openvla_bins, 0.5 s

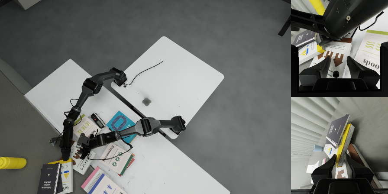R -487 369 972, -14 99 6, -42 -11 90, 22. L -401 322 999, -74 39 54, 15 -69 71, 48. Camera 1181, 0 -39 -92

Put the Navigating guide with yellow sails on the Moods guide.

128 127 129 128 129 128 53 128 128 128 128 128 128 120
